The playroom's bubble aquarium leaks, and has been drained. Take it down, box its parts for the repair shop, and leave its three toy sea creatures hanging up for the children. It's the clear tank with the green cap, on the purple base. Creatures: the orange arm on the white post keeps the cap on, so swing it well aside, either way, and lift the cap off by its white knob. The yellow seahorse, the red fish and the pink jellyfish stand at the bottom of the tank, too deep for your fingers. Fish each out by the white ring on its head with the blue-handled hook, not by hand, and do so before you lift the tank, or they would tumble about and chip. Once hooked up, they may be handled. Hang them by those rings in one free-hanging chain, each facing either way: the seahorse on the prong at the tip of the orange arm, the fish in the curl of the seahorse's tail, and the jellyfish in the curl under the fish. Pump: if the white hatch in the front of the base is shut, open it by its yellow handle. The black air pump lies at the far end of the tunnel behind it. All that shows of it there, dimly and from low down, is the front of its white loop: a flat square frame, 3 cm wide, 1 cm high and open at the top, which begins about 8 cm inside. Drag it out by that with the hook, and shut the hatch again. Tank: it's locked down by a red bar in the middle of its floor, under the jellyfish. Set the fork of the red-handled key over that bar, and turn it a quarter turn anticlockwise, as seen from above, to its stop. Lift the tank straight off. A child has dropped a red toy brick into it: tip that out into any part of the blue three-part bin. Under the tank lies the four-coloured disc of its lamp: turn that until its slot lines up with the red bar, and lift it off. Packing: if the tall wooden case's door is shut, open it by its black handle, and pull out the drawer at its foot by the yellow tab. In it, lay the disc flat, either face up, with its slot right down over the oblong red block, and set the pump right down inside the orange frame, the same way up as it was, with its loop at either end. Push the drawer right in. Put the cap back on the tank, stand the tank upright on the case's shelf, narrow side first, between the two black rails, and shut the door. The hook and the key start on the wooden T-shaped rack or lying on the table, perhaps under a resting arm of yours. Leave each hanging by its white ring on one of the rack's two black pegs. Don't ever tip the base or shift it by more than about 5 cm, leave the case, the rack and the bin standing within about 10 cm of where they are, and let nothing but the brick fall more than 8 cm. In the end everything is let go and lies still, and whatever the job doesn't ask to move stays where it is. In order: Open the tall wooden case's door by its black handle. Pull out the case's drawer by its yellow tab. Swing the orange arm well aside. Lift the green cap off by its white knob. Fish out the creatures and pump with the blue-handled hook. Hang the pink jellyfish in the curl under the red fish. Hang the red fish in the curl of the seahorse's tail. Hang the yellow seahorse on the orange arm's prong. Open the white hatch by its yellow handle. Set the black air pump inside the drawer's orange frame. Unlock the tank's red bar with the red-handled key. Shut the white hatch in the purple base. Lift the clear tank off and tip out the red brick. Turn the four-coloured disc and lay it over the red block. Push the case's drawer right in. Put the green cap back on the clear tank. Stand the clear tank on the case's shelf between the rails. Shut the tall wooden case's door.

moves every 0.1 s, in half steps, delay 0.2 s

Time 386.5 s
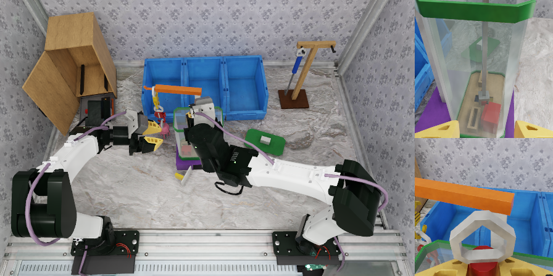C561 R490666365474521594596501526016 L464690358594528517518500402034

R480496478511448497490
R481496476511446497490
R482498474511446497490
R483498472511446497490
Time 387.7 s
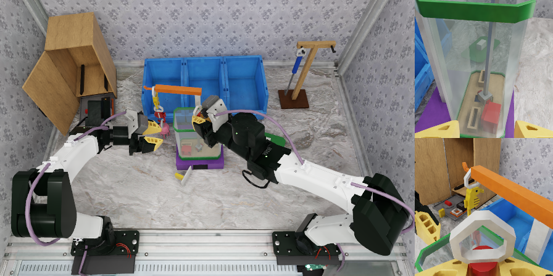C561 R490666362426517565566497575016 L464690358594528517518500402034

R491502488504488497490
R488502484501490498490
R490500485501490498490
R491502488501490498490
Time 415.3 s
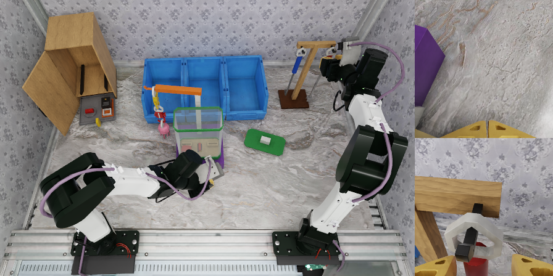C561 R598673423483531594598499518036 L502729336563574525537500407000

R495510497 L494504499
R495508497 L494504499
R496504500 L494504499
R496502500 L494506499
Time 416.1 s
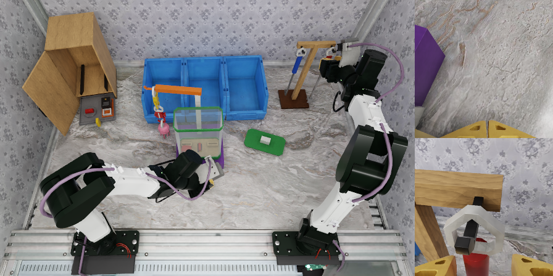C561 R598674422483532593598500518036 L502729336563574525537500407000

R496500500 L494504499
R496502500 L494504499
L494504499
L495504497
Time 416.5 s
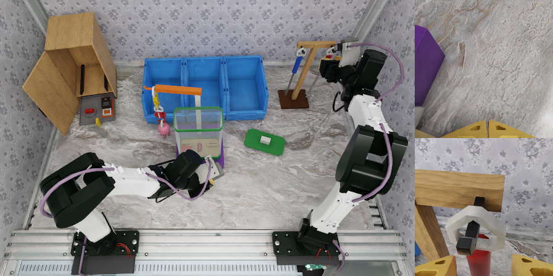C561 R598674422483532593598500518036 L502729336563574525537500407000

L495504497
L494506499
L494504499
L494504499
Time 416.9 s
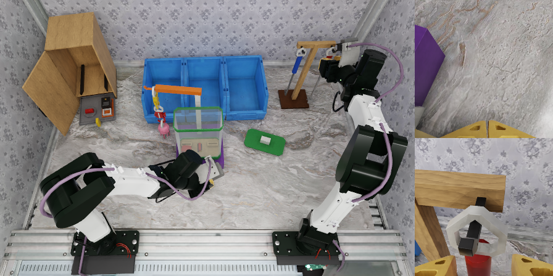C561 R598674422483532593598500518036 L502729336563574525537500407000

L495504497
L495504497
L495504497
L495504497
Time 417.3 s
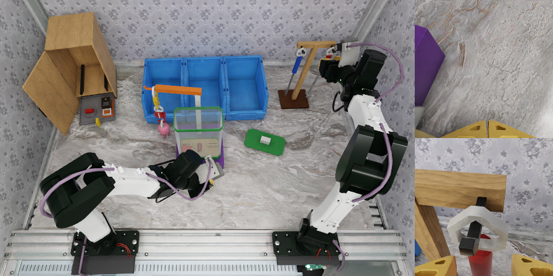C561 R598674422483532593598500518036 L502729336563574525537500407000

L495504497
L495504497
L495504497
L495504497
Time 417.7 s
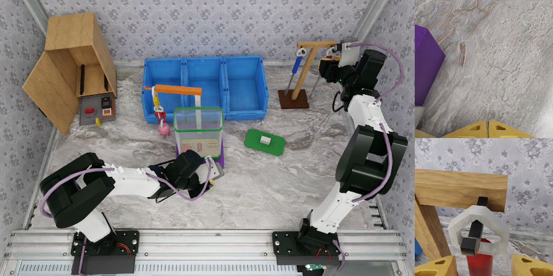C561 R597674422483532593598500518036 L502729336563574525537500407000

L495504497
L495504497
L495504497
L497504496
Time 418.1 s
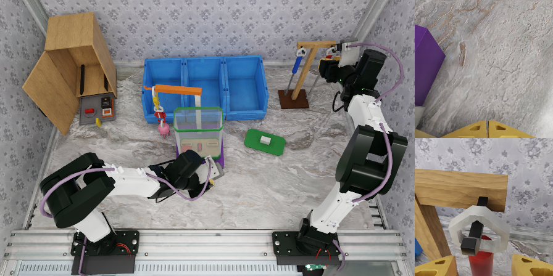C561 R597674422483532593598500518036 L502729336563574525537500407000

hold
hold
hold
hold
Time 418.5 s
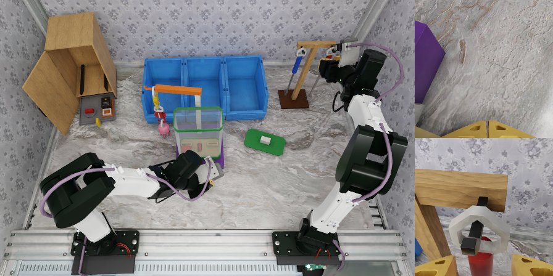C561 R597674422483532593598500518036 L502730336562574525537501407000

hold
hold
hold
hold
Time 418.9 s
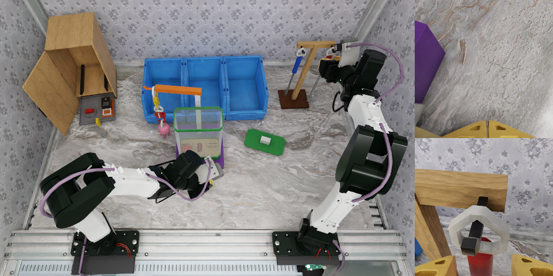C561 R597674422483532593598500518036 L502730336562574525537501407000

hold
hold
hold
hold
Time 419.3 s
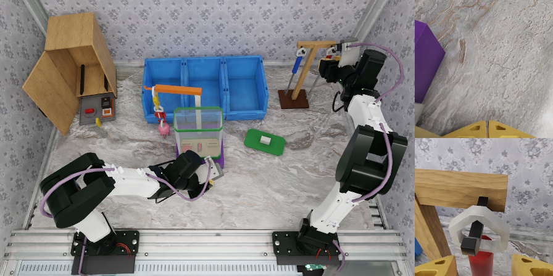C561 R597674422483532593598500518036 L502730336562574525537501407000

hold
hold
hold
hold
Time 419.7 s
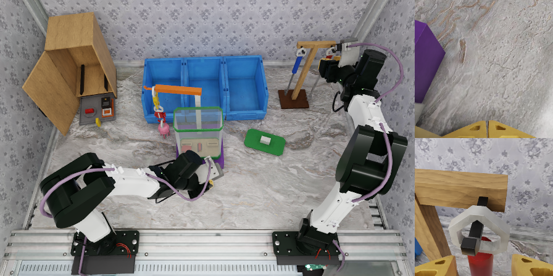C561 R597674422483532593598500518036 L502730336562574525537500407000

hold
hold
hold
hold
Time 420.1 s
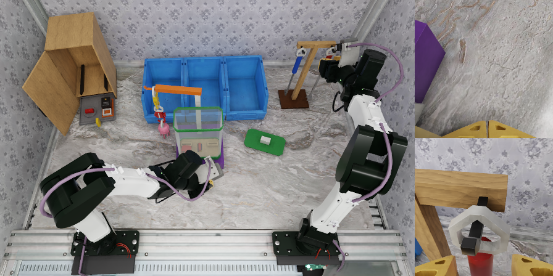C561 R597674422483532593598500518036 L502730336562574525537500407000

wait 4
R499500469496494503500 L481492485496494507500
R496502438494490503500 L462482470493488512500
R496498438494490503500 L466482471494488510500
R496460429504488500500 L467462470502486501500
R493430427518484496500 L464454470506484494500
R492434433518486496500 L466458474506486494500
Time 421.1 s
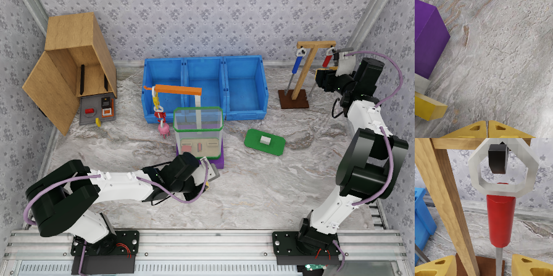C561 R595680416477538590597505523036 L497726333558576528543501410000

R466444442520476497540 L467454486509482489500
R444458453520468497540 L460464494510478487500
R445468460520468497538 L460480494507480492500
R436466462523466497519 L461472504509480489500
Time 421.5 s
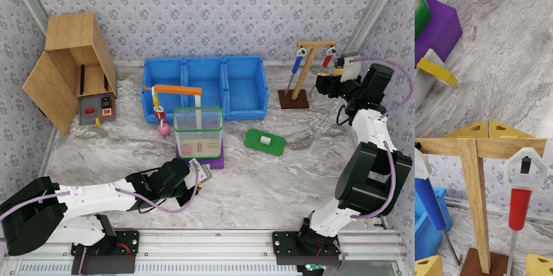C561 R592676407469534589595506531065 L491719330559572536550502414000

R429458463527462497510 L464466514511478485500
R428456464527464497500 L465468513508480486500
R423458461527460497500 L464464523509478484500
R422462456526460499500 L462460531510476483500
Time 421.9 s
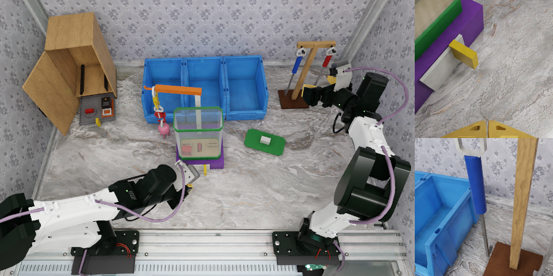C561 R583678401455531584589508545093 L484715329559567546559503419000

R433464460523466499500 L465470529510478487500
R430468456523464499500 L474472522509484489500
R427468454525460500500 L483476518508488491500
R438470459523466499500 L487482515504490493500
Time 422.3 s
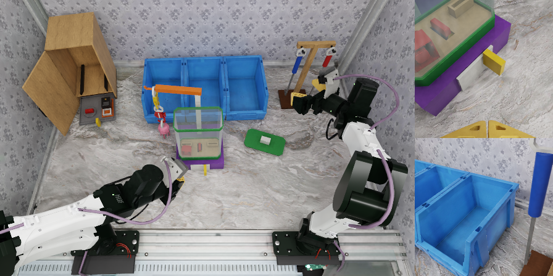C561 R572679395440526575579509560093 L479710332559559555568501427000

R433472456522464501500 L501478510504498493500
R430472454524462502500 L515474506505504491500
R438472459522466501500 L519474504507506492500
R435476457522464501500 L519474504507506492500
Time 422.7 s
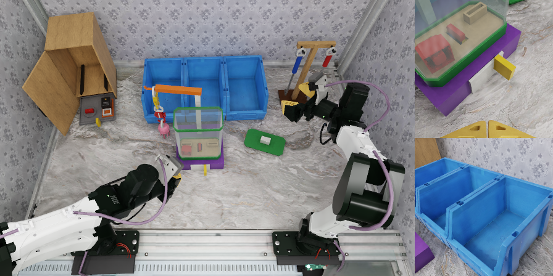C561 R560681389426521563566509575093 L476708334558557559571500430000

R432478453522462501500 L519474504507506492500
R441480458521468503500 L518474505507506492500
R438484456519466504500 L518474505507506492500
R436488455520464505500 L518474505507504492500
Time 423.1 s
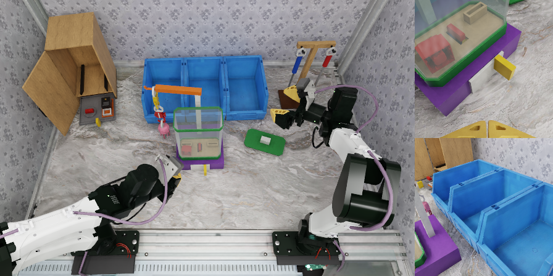C561 R551681384416517552554508584093 L476708334558557559571500430000

R445488462519468504500 L518474505507504492500
R440496460516466504500 L518474505507504492500
R437502460515464506500 L517474507507504492500
R444506464512468507500 L517474507507504492500
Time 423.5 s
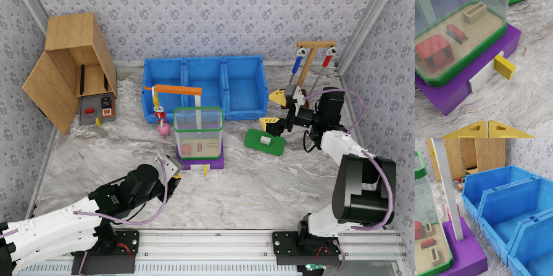C561 R541681378408513538539505592093 L476708334558557559571500430000

R444508461510466506500 L517474507507504492500
R440504460512466507500 L517474507507504492500
R446498465512470507500 L517474507507504492500
R450502467510472506500 L515476506504504493500
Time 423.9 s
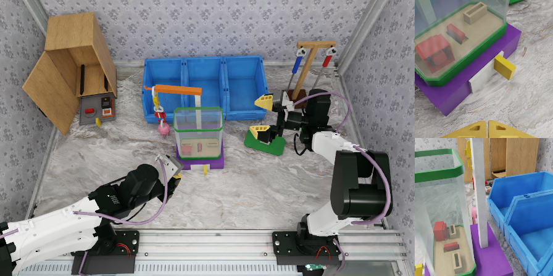C561 R531684372403509522522503597093 L477708334558557559571500430000

R458502472506474506500 L513478505504504493500
R462502474503476504500 L512482502505504496500
R464502478503480504500 L509484500504504497500
R479496488504488505500 L508486502
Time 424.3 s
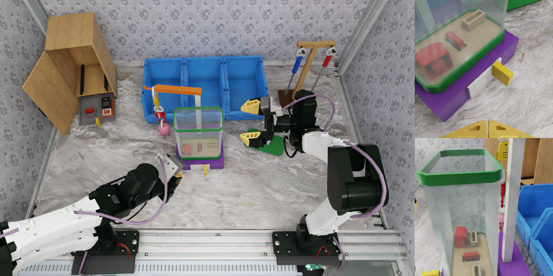C561 R522686367400507507507501600093 L478706334559555559571500429000

R483494493505490503500 L506488501
R486494492503490504500 L506488501
R484498491501490503500 L507490499
R483498493499490502500 L506488501
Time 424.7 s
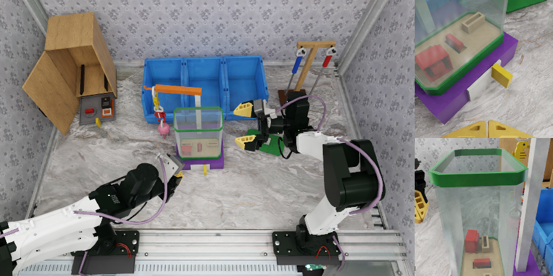C561 R518686364400505501501500600093 L478706334560554559571500429000

R489496496499492502500 L506490501
R495492504502498501500 L506488501
R502488513503502499500 L506488501
R505486516 L506488501
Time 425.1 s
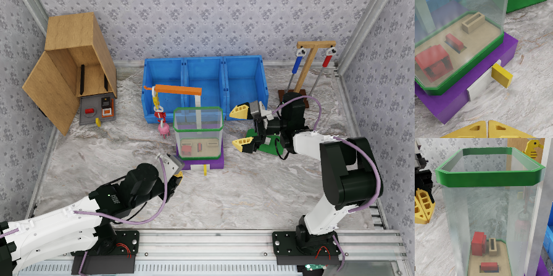C561 R516687363400505497497501600093 L478706334560554559571500429000

R503486515 L506490501
R503486515 L506488501
R504488514 L506488501
R504488514 L506488501
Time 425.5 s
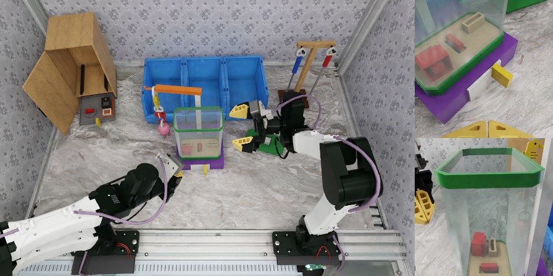C561 R515687363400505496496501600093 L478706334560554559571500429000

R504488514 L507488499
R502488513 L507488499
R504488514 L505492498
R504488514 L504494500
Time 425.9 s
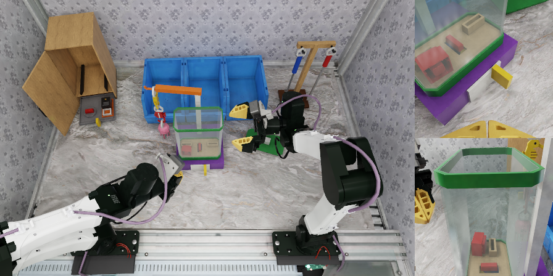C561 R515687363400505496496501600093 L478706335560554559570500429000

R504488514 L504494500
R504488514 L504494500
R504488514 L504494500
R503490511 L504494500
R501494507 L504494500
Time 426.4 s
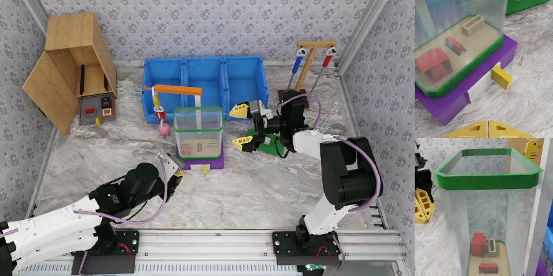C561 R515687363400505496496501600093 L478705335560554559570500429000

R502494508 L504494500
R502494505 L504494500
R502494505 L505494498
R502496505 L505494498
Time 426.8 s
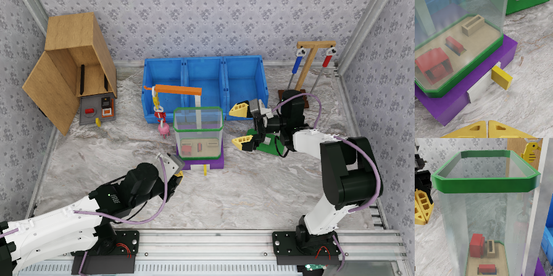C561 R515686364400505496496501600093 L478705335560554559570500429000

R502496505 L503494499
R502494505 L502494501
R502494505 L503496499
R502494505 L503496499
R502494505 L503494499
R485496510500506500500 L503496499
R467498514502510501500 L503494499
R455500514502512501500 L503496499
R449504508500508500500 L502494501
R450506507499508502500 L503494499
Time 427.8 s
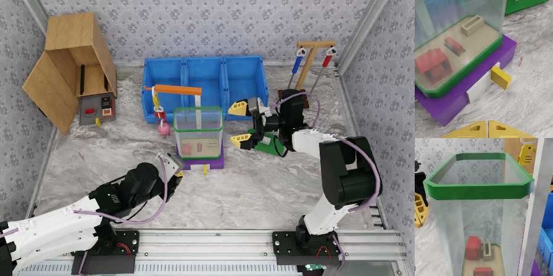C561 R512685365400505498498499600093 L478705335560554559570500429000

R452504508499508502500 L503496499
R449500508501508503500 L503496499
R454494509503506502500 L502496501
R464490512505506503500 L502496501
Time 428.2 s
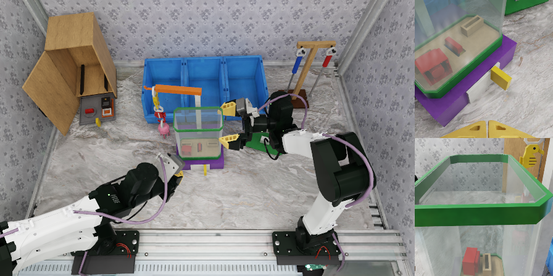C561 R505686365400506498498500600093 L478705335560554559570500429000

R470486513505506503500 L503496499
R474488510505504503500 L503496499
R473490508504504505500 L503496499
R474492506 L502496501
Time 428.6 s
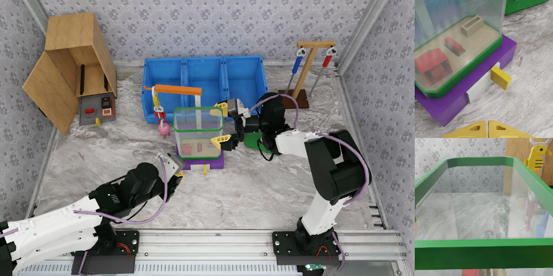C561 R500686364400506498498500600093 L478705335560554559570500429000

R483494506 L502496501
R493494505503502502500 L502496501
R499498502502500501500 L503496499
R503502499 L503496499
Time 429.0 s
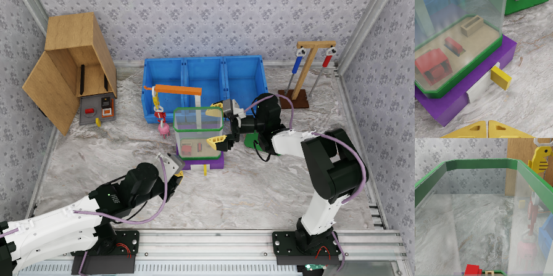C561 R497686364400505497497500600093 L478705335560554559570500429000

L503496499
L503496499
L503496499
L502496501
L502496501
L502496501
L503496499
L502496501
L502496501
L502496501
L503496499
L503496499
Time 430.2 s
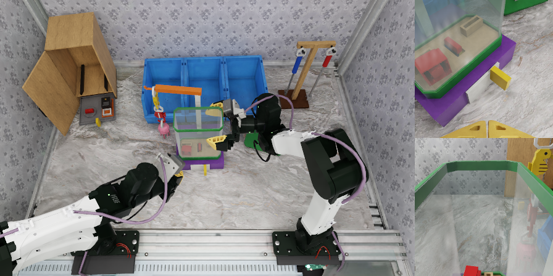C561 R497686364400505497497499600093 L478705334560554559570500428000

L502496501
L502496501
L502496501
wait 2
R500500500498500499460
R500500500498500499460
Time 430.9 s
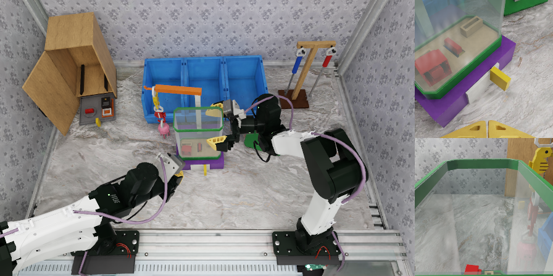C561 R497686364400505497497499600093 L478705335560554559570500428000

R500500500498500499460
R500500500498500499460
R500500500498500499460
hold
